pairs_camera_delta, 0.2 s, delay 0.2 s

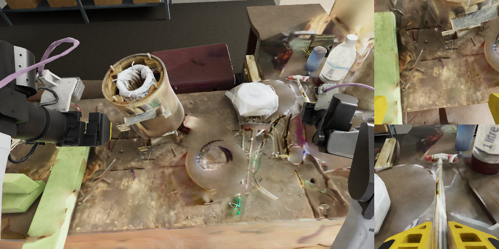R 420 -65 790, 13 -49 86, 99 6 -12, 13. L -226 16 494, 10 14 98, 99 -1 -10, 94. Camera 706, -6 -60 -80

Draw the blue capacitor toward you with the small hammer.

R: position x=-3 y=-40 z=+44 rotation rx=+1.7 ry=+0.2 rz=-0.3 grip=-13
